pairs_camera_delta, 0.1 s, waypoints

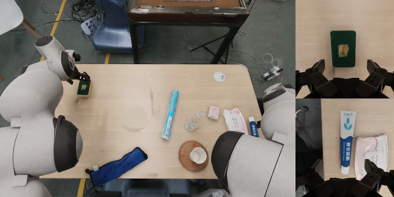R 597 138 797, 0 41 91, -100 3 -2, 85. L -387 -89 904, 3 41 91, 100 2 -4, 85. Camera 891, 0 -40 -91

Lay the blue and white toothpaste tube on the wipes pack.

R: position x=-2 y=+0 z=+0 rotation rx=+0.2 ry=+0.0 rz=+0.1 | L: position x=-2 y=-9 z=+3 rotation rx=+0.1 ry=-1.3 rz=+0.2 grip=-1
